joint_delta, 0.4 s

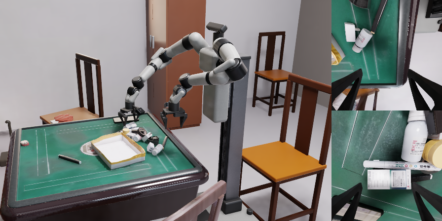R joints -47 49 -64 -93 -26 7 -64, 457 -191 56, 3 1 -100, 87 49 3, 89. L joints -55 69 -76 -140 -10 58 -58, 311 170 152, 2 1 -100, -100 4 -2, 81. Camera 890 1712 840, -31 -89 -34, -94 33 0

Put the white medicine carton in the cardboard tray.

R527471508541481487519496 L485373430586465464509481
